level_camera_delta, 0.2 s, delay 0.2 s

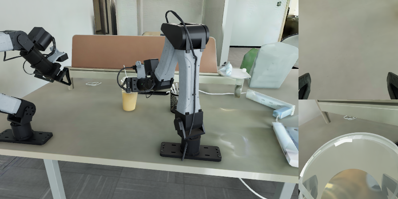R -92 344 954, -64 32 69, 76 21 61, 79. L -386 286 860, 26 79 55, 90 0 -43, 98. Camera 454, 0 40 92, 100 0 0

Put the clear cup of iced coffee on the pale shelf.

R547439508499508499498 L500500500500500500501
